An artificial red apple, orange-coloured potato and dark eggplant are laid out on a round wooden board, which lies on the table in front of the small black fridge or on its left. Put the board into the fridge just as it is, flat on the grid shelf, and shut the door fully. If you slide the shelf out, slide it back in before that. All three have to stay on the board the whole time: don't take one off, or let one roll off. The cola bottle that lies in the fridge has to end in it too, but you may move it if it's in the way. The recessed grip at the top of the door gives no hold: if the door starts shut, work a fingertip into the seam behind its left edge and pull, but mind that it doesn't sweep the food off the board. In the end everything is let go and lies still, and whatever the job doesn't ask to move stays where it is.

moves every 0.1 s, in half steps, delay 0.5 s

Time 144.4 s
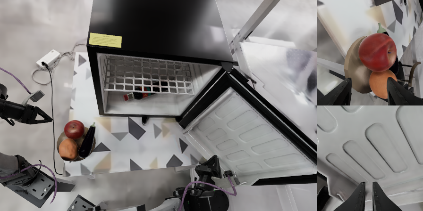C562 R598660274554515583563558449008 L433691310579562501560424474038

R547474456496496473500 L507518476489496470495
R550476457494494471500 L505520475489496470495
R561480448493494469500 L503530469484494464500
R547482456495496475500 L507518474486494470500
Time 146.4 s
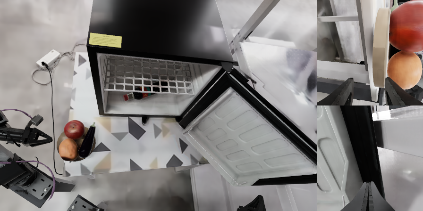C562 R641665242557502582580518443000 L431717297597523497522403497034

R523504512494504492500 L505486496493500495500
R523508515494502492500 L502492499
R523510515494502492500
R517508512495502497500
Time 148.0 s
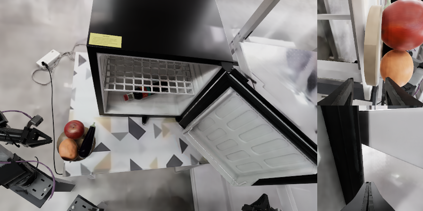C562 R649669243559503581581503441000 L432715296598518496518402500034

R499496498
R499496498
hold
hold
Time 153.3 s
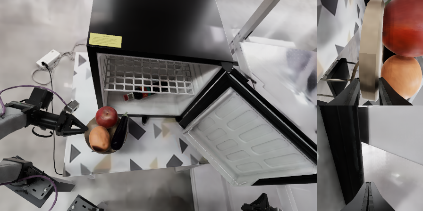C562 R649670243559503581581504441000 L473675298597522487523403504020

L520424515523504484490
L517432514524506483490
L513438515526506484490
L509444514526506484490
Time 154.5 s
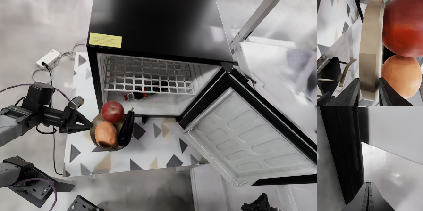C562 R649670243559503581581504441000 L479665299597520487521403509020

hold
L500504503
L500506503
L500506503
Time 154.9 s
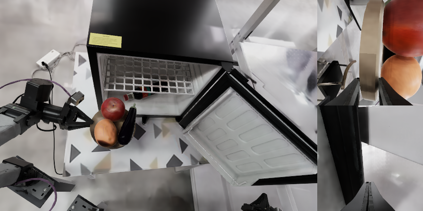C562 R649670243559503581581504441000 L479659300598516486516401499020

L500506503
L500504503
L500504503
hold
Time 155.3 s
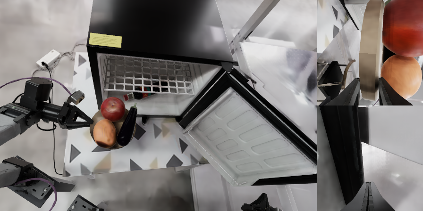C562 R649670243559503581581504441000 L480658299598514485513401496020

hold
hold
L501500502500496503490
L504498505500494503490
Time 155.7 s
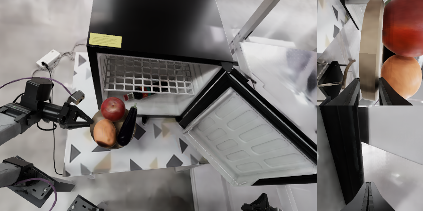C562 R649670243559503581581504441000 L480658300598514485514401496020

L509490508499492506490
L513482510502488506490
L519472510504484507490
L523460515505480506490
L528454518504476505490
L532450523505470503490
L534444529507464502490
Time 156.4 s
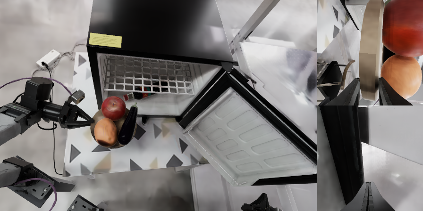C562 R649670243559503581581504441000 L480658300598515485515401498020

L534438535509460498490
L531430541511456494490
L530426546512452493490
L529420548514450489490
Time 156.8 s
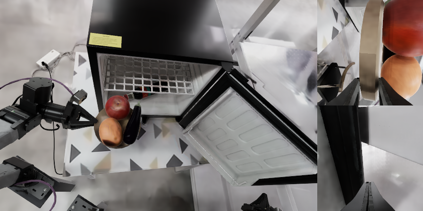C562 R649670243559503581581504441000 L484654299598518489518402500020

L528414550516448485490
L526410551517448483490
L524404555518446480490
L523400556519444476490
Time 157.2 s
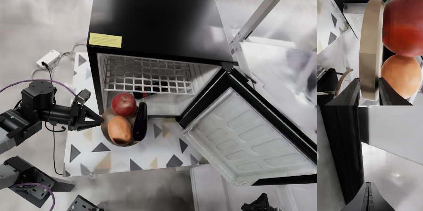C562 R649670243559503581581504441000 L490649298598521498521402503020

L520398559518444475490
L521404563517442473490
L519404567518440472490
L520406572517438470490
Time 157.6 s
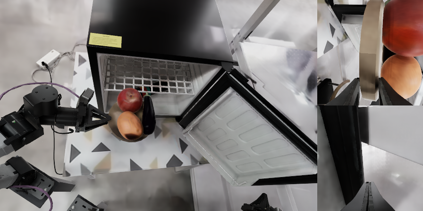C562 R649670243559503581581504441000 L495644299597523511522403506020

L517406574517438468490
L516404580518436465490
L513400582519434464490
L513398585518432462490
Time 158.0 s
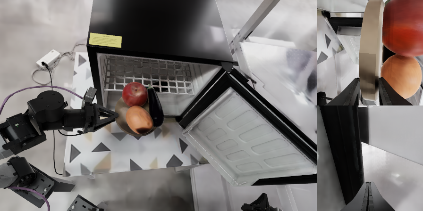C562 R649670243559503581581504441000 L501640301594523525522403507020

L511396589518430462490
L510398595517426460490
L510402598517424460490
L510408600515422462490
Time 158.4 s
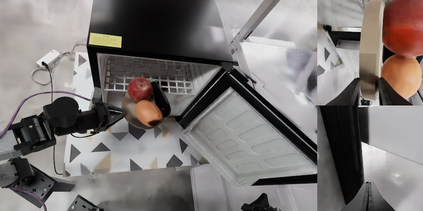C562 R649670243559503581581504441000 L508641306587525542522403510020

L507412600516422463490
L504418593516426463490
L502426584517430460490
L495440566515442462490
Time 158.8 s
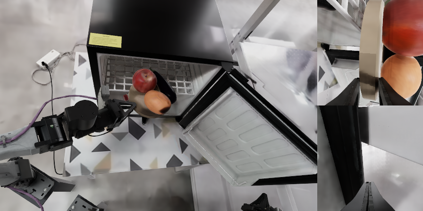C562 R649670243559503581581504441000 L515640313578524558521403512020

L490452554515452462490
L484470537512464467490
L482482525510472471490
L481488515508478475490
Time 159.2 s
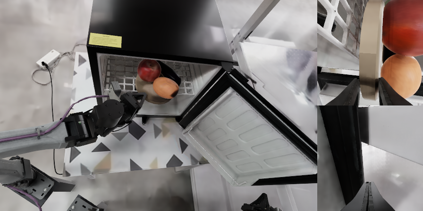C562 R649670243559503581581504441000 L523640324562522575519403514020

L480500511508482481490
L482506510506484485490
L485514507504486489490
L485510507504486492525
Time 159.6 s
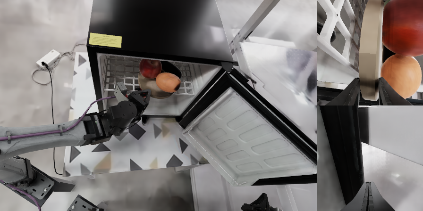C562 R649670243559503581581504441000 L526645329554520582516402514020

L482510510504486492525
L479510509503484495521
L476520509500484500500
L475526510500482503500
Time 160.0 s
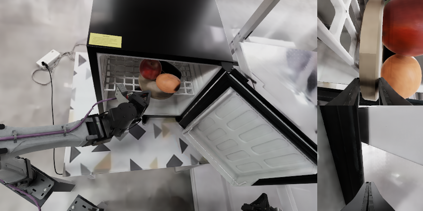C562 R649670243559503581581504441000 L527646329555519582513402514020

L475526510500482503500
L469526497500484503500
L466524489498484504500
L468516490498488504500
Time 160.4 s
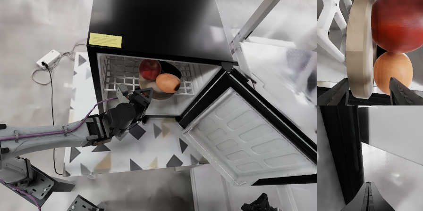C562 R649670243559503581581504441000 L528644329557515581508401512044

L476498489498486501500
L478488489499486498500
L481492487497486500500
L481496487497486503500
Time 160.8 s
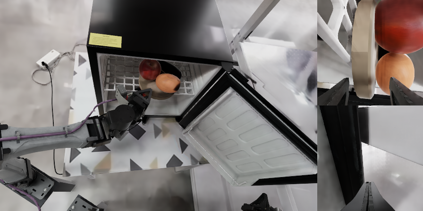C562 R649670243559503581581504441000 L527647328555514582508401512044

L480496491497484503500
L480496491497484503500
L479494496497484503500
L478490502497486503460
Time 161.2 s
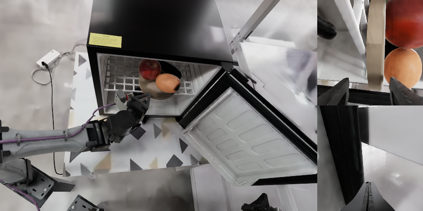C562 R649670243559503581581504441000 L527649325554515583509401513044

L479490506500488503460
L481486508500488503477
L482484507500490500500
L482484507500490500500
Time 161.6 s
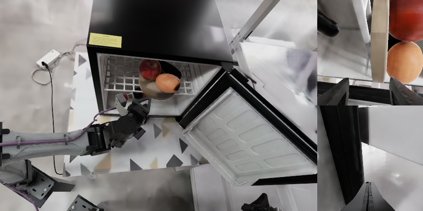C562 R649670243559503581581504441000 L527650322552516584509401514044

L484486505500492500500
L488488505500494500500
L494494502
hold
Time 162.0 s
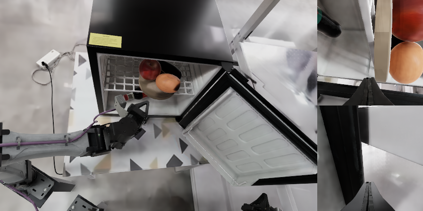C562 R649670243559503581581504441000 L527650322551518584510402515000

hold
hold
hold
hold
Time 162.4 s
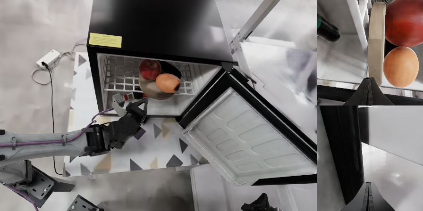C562 R649670243559503581581504441000 L525648322548517586509402515000

L504500502
L507500505
L512500511
L515500519
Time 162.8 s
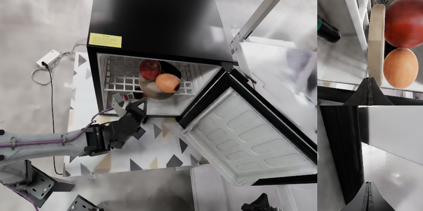C562 R649670243559503581581504441000 L524648322547518586509402515000

L520506525
L523518531
L525526539498502507500
L526526541499502508500
L528522544499502508500
L531520547499504508500
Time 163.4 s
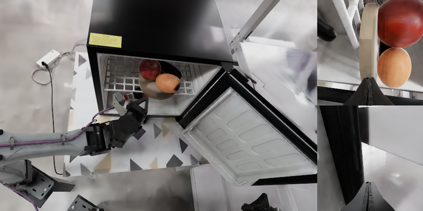C562 R649670243559503581581504441000 L525645323548516587506401514000

L530526553498504510500
L530528553499504511500
L531528550499504511500
L531530547499506511500
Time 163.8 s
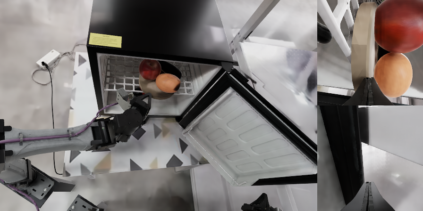C562 R649670243559503581581504441000 L528644328547515587505401515000

L525532537499506511500
L519534526499506511500
L505530496497504513500
L493526472497504513500
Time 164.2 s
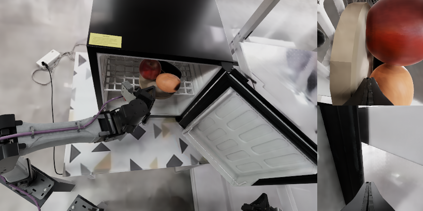C562 R649670243559503581581504441000 L532643336546515588504401515000

L474520452497504513514
L454512434496504511506
L450506435498502510500
L438510450498500510504
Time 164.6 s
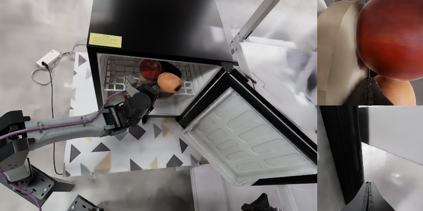C562 R649670243559503581581504441000 L534642340547514587504401514000

L427510464498500507509
L415510469498500507505
L439508480
L439506483498500504512
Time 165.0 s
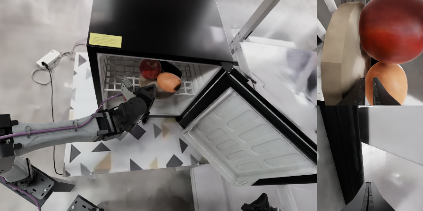C562 R649670243559503581581504441000 L530641333548515586506401514005

L435512484498502507512
L420520478498502510507
L434514482498504507500
L433510485498504507513
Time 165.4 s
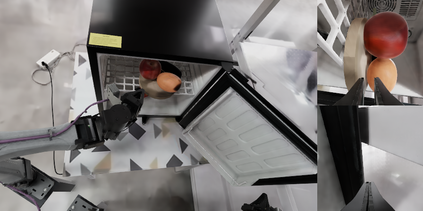C562 R649670243559503581581504441000 L519639326549516586507401514011

L432516486498506510513
L422522484497506513508
L439520485499506511500
L441516488499506511522
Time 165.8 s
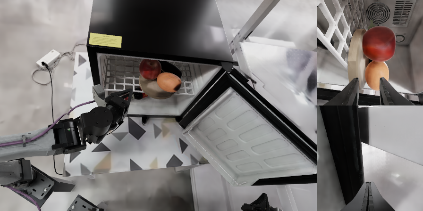C562 R649670243559503581581504441000 L508636322549515586506401514022

L441516491497508513522
L430516493497510515512
L445516493499510514500
L455516493499512514523
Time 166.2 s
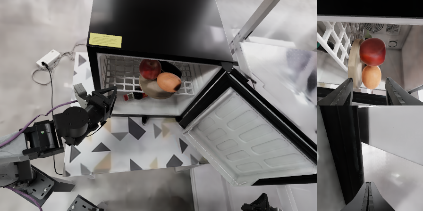C562 R649670243559503581581504441000 L495632320549513586503401514035

L467526494496512517524
L466528497496512517513
L471522493496512514500
L479520494497512513500
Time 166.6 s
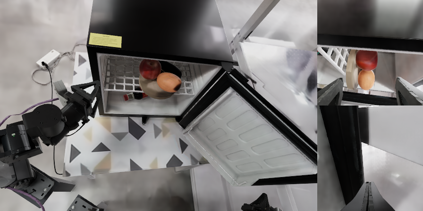C562 R649670243559503581581504441000 L483628319549511586501401512057

L491520495497512513500
L495518497496510511509
L495514497498508510509
L493508498499508508505
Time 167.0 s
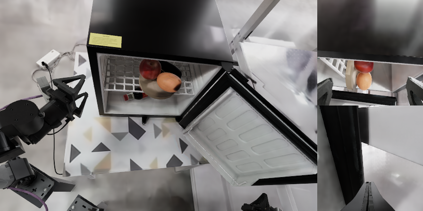C562 R649670243559503581581504441000 L473625318551511585502401512080

L493502498502508506500
L492498499501506504500
L496498498501506504500
L502500499501506504500
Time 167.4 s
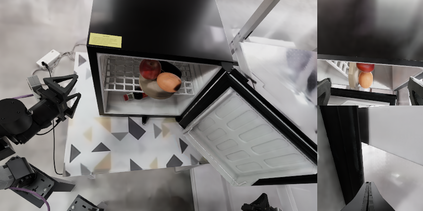C562 R649670243559503581581504441000 L470626317552513584504401513086

L504500499501506504500
L506500501503506503500
L504500502503504503500
L504498502503504503500
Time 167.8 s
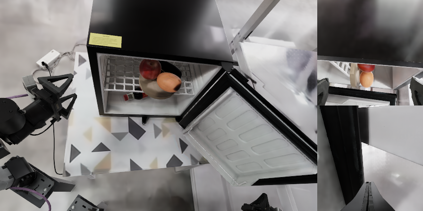C562 R649670243559503581581504441000 L467625316553513584505401513088

L506498501
L504498502
L503498503
hold
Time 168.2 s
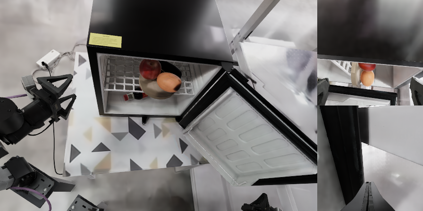C562 R649670243559503581581504441000 L467626316554514583506401513088

hold
hold
hold
hold
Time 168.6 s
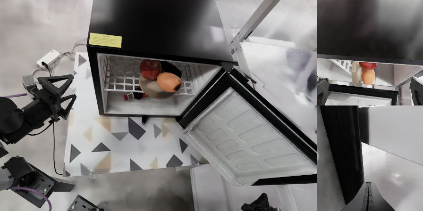C562 R649670243559503581581504441000 L467626316555514582507401512088

L514502501502498499493
L528508500500498500493
L552520501500496500474
L568532501498492501478
L566534505497488500488
L563540508496484498476
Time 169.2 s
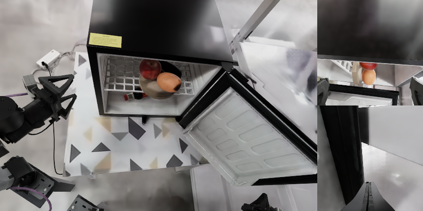C562 R649670243559503581581504441000 L467626316555515582508401512087

L560540507497480497476
L566542505497482497487
L541528505498484494500
L539526507499484493481
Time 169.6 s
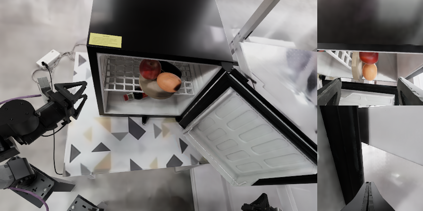C562 R649670243559503581581504441000 L478627315558515580510401512061

L548520505499484493481
L570528500501488494490
L552520501499490496500
L548510505501490492488
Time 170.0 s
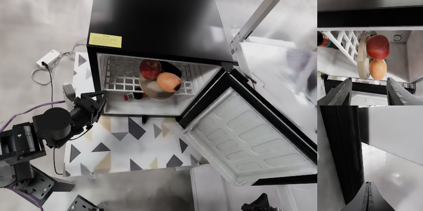C562 R649670243559503581581504441000 L491635315555519581513402514037

L555502507501488489488
L572510506500490490495
L579522511499492493495
L570520515499492496495
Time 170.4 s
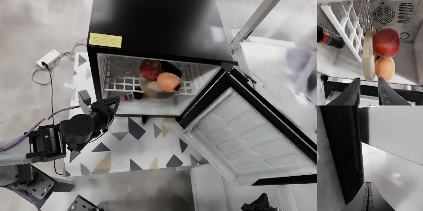C562 R649670243559503581581504441000 L501640316552520583514402515019

L558512517499492493500
L545504517499494493500
L534504516501496494500
L527506517
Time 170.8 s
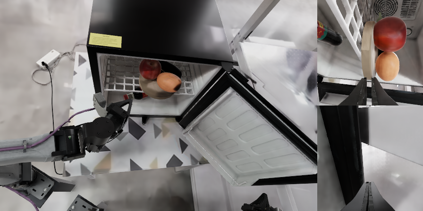C562 R649670243559503581581504441000 L512643317550519585512402514002

L521510513
L515510516
L510510518
L508510519
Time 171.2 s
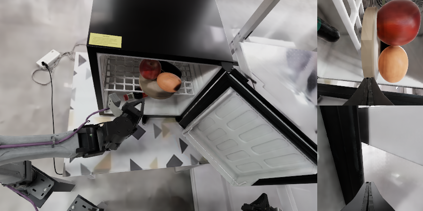C562 R649670243559503581581504441000 L522645320549518586510402514000

L508512516
L509514514
L509516511
L506514508
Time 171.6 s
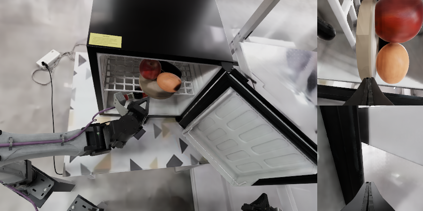C562 R649670243559503581581504441000 L526644322548516586508401514000

L504514505
L503514503
L501514502
L501514502
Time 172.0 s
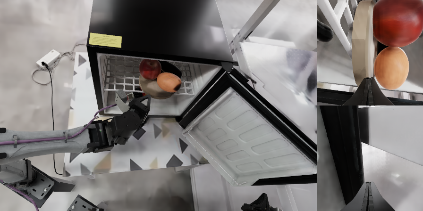C562 R649670243559503581581504441000 L527644325548516586507401514000

L501512502
L500510500
L498506501
L498504501
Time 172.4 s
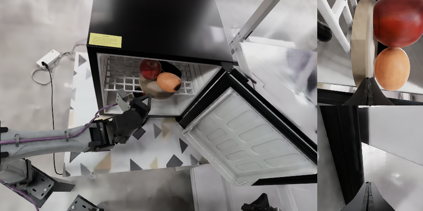C562 R649670243559503581581504441000 L528644326548516586507401514000

L498504501
hold
hold
hold
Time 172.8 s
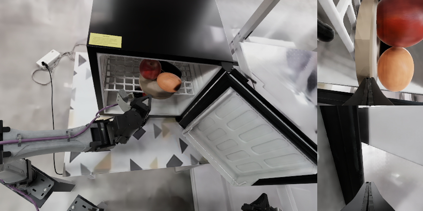C562 R649670243559503581581504441000 L528645326548517586508401514000

hold
L501504502
L501504504
L504504507
L505502512
L508498516
L511496517
L510496515
L509496514
L509496514
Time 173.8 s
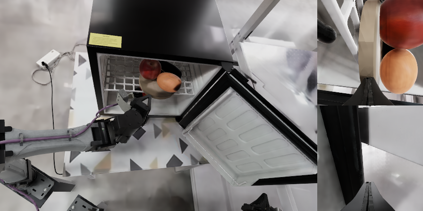C562 R649670243559503581581504441000 L528647327547517586510402515000

L507496515
L507498515
L506498513
L505498509
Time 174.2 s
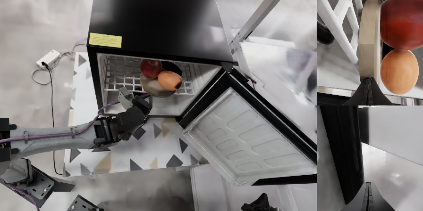C562 R649670243559503581581504441000 L529647329547518586510402515000

L505496506
L503496503
L503496503
L501496502
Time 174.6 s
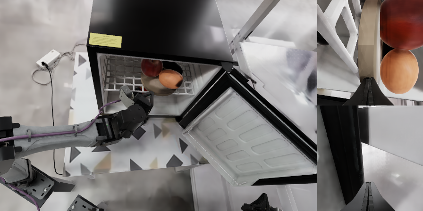C562 R649670243559503581581504441000 L530647331547518586510402515000

L501496502
L501496502
L501496502
hold
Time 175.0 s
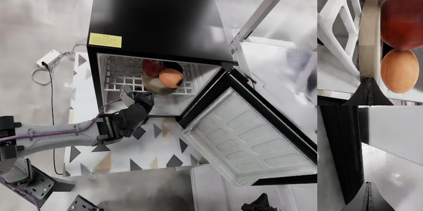C562 R649670243559503581581504441000 L531647331548518586510402515000

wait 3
L501498504
L504498507
L508498516
L511498522
L512500527
L512504527
L512506524
